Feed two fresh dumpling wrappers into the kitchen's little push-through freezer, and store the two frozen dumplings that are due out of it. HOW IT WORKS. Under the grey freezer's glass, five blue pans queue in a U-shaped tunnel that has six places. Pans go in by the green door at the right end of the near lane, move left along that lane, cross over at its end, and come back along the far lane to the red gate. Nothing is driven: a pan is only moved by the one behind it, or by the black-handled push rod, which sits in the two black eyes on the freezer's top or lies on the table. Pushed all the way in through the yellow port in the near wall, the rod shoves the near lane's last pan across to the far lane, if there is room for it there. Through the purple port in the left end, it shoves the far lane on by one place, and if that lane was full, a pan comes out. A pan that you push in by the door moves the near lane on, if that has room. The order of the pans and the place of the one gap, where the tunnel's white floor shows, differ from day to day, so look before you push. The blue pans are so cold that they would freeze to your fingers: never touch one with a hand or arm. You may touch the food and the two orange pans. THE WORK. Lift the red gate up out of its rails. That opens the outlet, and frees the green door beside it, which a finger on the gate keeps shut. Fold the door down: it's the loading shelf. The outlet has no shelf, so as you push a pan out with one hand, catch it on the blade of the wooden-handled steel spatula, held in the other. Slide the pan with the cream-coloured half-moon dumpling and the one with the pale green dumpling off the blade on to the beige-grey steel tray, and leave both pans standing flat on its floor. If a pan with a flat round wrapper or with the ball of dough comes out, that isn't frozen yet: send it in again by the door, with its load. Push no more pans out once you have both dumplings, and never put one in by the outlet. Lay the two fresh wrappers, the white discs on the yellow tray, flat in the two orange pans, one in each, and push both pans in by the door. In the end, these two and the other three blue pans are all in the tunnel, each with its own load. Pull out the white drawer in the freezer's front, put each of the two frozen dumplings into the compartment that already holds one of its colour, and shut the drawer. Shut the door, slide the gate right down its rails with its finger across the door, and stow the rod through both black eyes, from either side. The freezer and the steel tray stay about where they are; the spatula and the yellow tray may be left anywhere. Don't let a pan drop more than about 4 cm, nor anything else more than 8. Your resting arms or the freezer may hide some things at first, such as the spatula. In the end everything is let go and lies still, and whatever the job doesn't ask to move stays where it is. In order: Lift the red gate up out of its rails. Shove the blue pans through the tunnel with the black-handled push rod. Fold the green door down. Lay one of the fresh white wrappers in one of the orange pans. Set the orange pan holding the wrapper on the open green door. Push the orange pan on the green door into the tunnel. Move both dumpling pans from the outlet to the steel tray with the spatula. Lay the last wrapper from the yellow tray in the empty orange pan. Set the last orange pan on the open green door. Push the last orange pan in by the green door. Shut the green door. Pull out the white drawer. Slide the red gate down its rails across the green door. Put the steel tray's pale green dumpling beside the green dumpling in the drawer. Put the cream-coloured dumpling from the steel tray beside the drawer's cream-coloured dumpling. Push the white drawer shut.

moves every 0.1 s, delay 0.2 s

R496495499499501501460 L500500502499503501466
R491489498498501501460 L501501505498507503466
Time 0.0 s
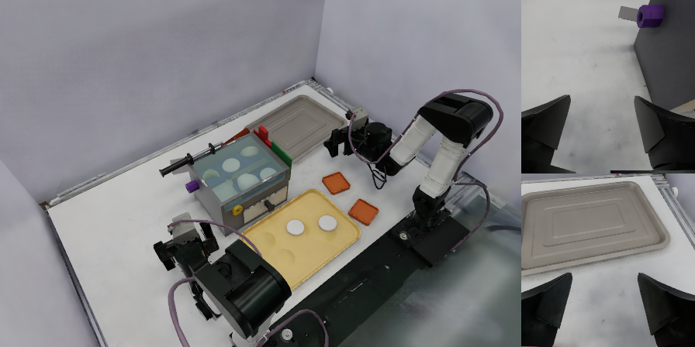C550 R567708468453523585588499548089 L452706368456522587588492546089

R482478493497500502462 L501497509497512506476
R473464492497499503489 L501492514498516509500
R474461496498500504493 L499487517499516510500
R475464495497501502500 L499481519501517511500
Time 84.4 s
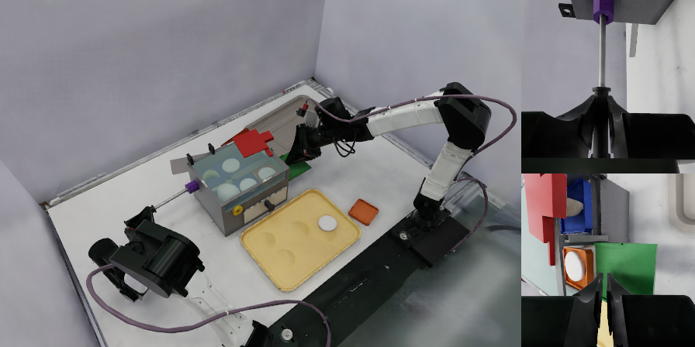C550 R524697431423561519562566543022 L428699385536503593506600494018

R499464544486490510518
R497480533484490508510
R499490526482491506500
R502493515486493504500
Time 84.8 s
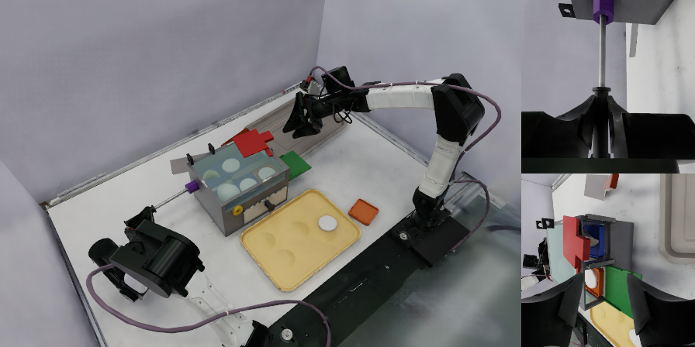C550 R523683449416553512553575539059 L428699385536503593506600494018

R499493520489496504500
R496495524489499504500
R490496534489500504500
R486504537490504503500
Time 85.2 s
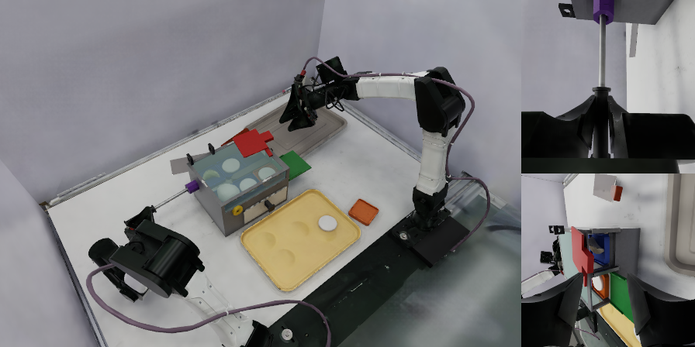C550 R520682456413550501547582533059 L428699385536503593506600494018

R483511534492507502500
R480514529494509502500
R483508526498508502500
R477508523501510502500
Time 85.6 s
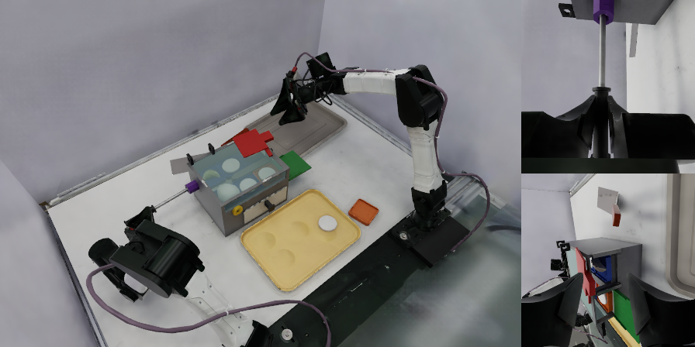C550 R513685466412548499546585524059 L428699385536503593506600494018

R474509520502512501500
R473511519503513501500
R480509518503511501500
R485508518503511501500
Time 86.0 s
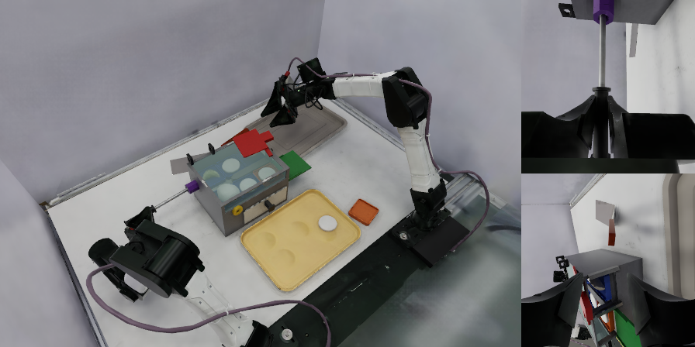C550 R505690470413548503548586519059 L428699385536503593506600494018

R489505519503511501500
R490502518503510501500
R490502515503509501500
R494501514503507501500
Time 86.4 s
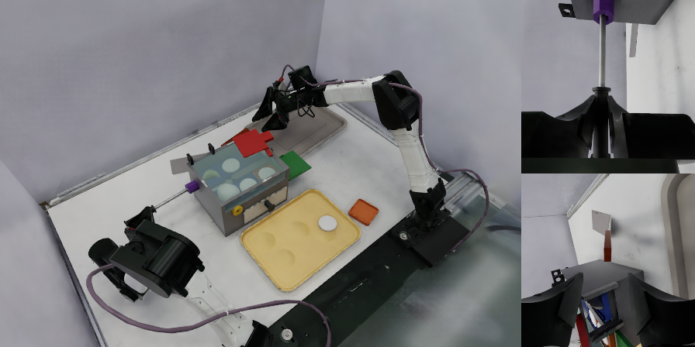C550 R499695471414550509550585516059 L428699385536503593506600494018

R496500514503507501500
R498500514503507501500
R498499514503507501500
R501498511502504501500
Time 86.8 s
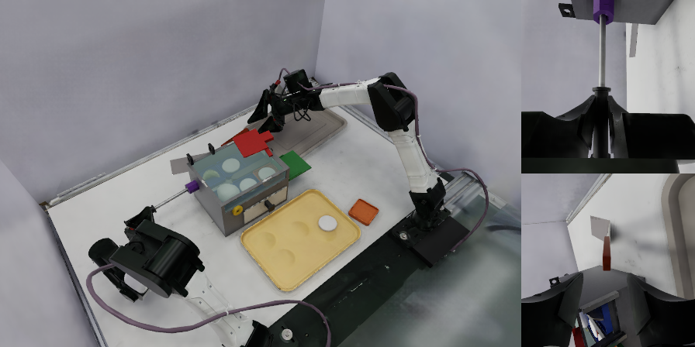C550 R496697471414550513552585514059 L428699385536503593506600494018

R506498509502502500500
R507498509
R507497509
R507497510
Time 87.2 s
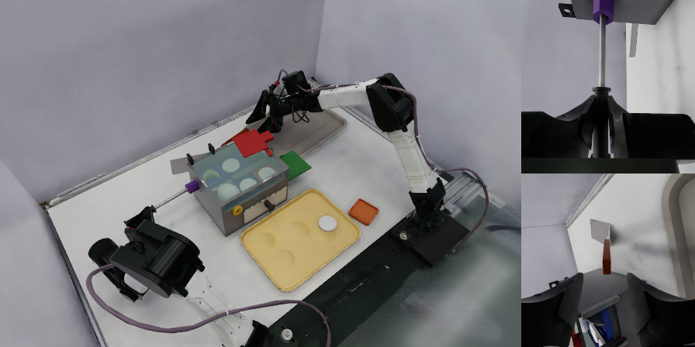C550 R495698471415550514552584513059 L428699385536503593506600494018

R508497510
R507497509
R507497509
R508497510
R508497510
R508497510
R507497510
R507497509
R506497507
R506497507
R506497507
R506497507
R506497507
R505497506
R504497504
R501497501
R500498499
R500497498
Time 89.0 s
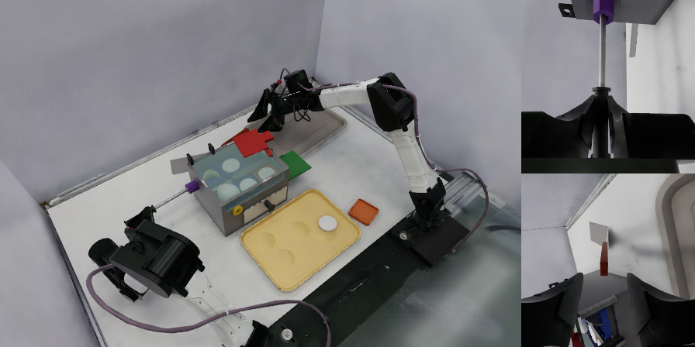C550 R496698473415550516552584513059 L428699385536503593506600494018

R500497498
R500498498
R500497498
R500497498
R500497498
R500497498
R500497499
R493500499501501501490
R486502500502502502490
R479506500502502502493
R473511498
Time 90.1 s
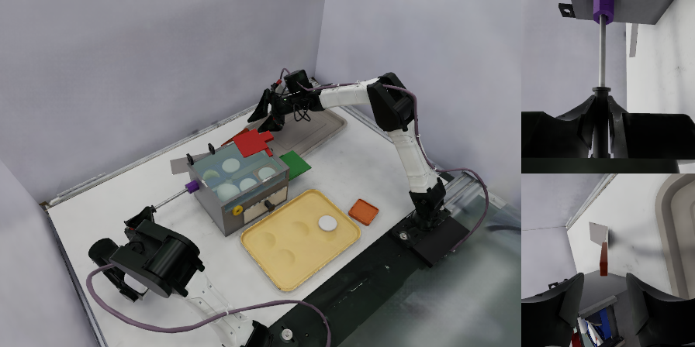C550 R496698473415550516552584514054 L428699385536503593506600494018

R468517495
R467520493
R469520493
R471517495
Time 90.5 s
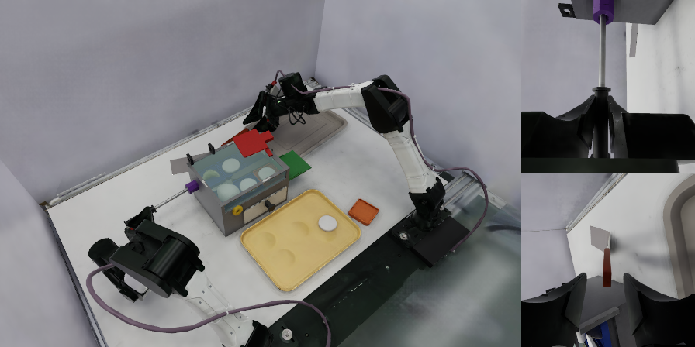C550 R490700473414549518551584516050 L428699385536503593506600494018

R478511498
R480509498
R482509498
R482509498
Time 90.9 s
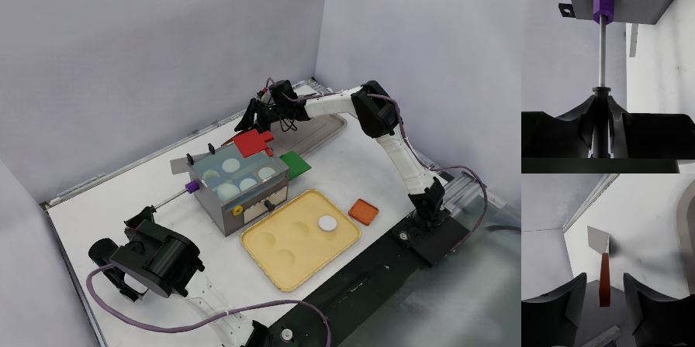C550 R484705470415549517552584516050 L428699385536503593506600494018

R482510496
R486509496
R487508496498501500500
R488508497
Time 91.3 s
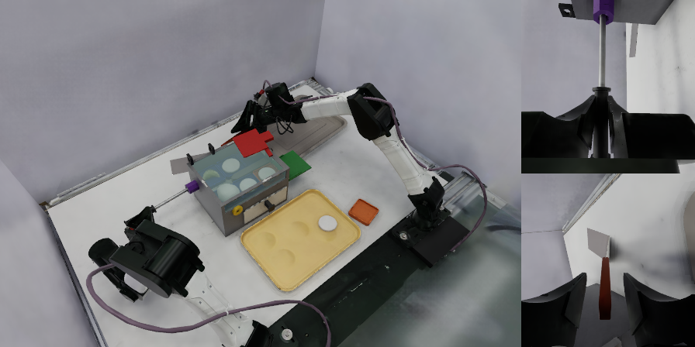C550 R481707470415549518552584516050 L428699385536503593506600494018

R488508497497501500500
R492509495497500500500
R495508494497499499500
R497507494
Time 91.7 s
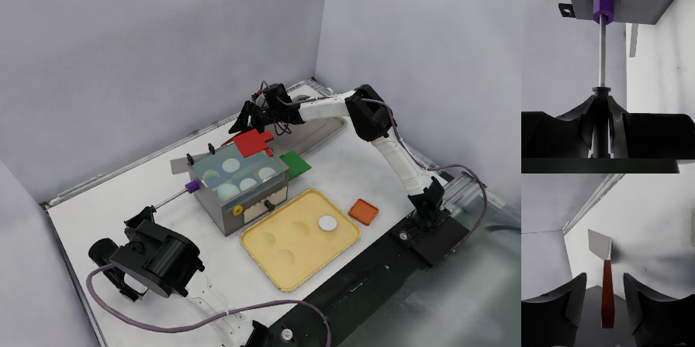C550 R479707470414548518551584517050 L428699385536503593506600494018

R497507495
R497507496
R497507495
R497507495
R497507495
R497507495
R497507495
R497507496
R497506496
R498505497
R499503497
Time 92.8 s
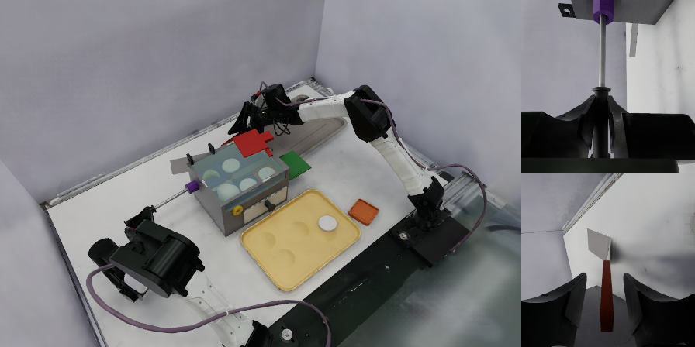C550 R478708470415549518551584516050 L428699385536503593506600494018

R499502498
R499501499
R499502499
R499501499
R499502499
R499501498
R499501499
R499502499
R499501498
R499502498
R499502499499500500460
R499501499499500500460
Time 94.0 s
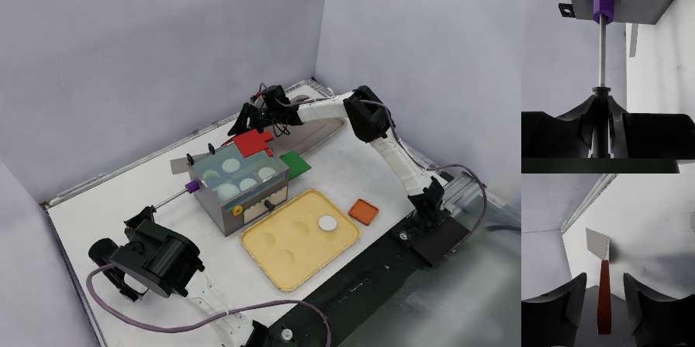C550 R478709469415549517552584516050 L428699385536503593506600494018

R499502499499500500461
R499501499499500500487
R499501499499500500488
R499501499499500500488
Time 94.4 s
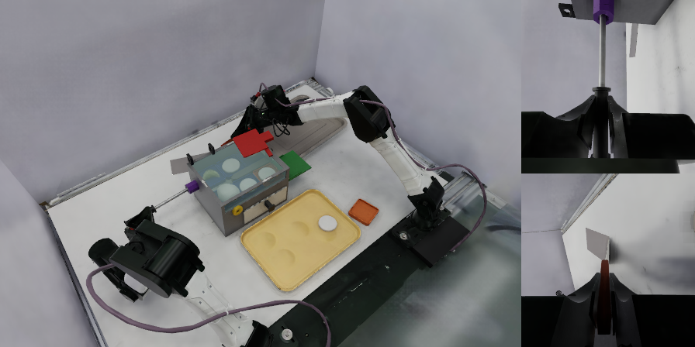C550 R478709469415549517552584516012 L428699385536503593506600494018

R499502498
R499501498
R499502499
R499502499
R499501499
R499501499
R499501499
R499501499
R499501499
R499501499
R499501499
R499501499
R499501499
R502494498498499502490
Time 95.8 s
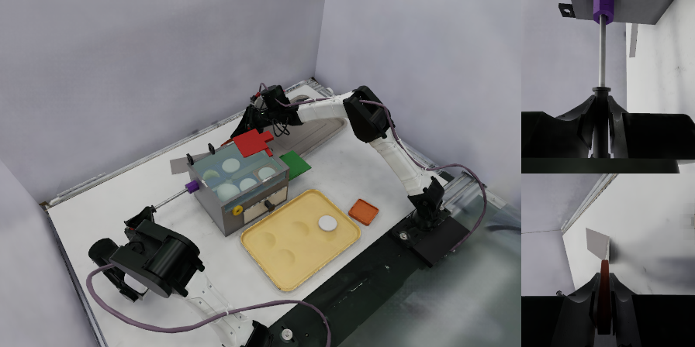C550 R478709469415549517552584515012 L428699385536503593506600494018

R504487498497499503490
R509479500498499505490
R514471503499499506490
R522464504500498507490
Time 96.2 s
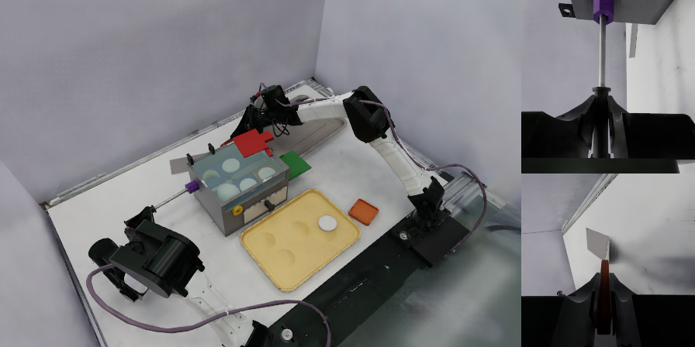C550 R478709469415550517552584514012 L428699385536503593506600494018

R529457507502498507490
R539455511503498506490
R544453513504498505490
R539453510505497505490
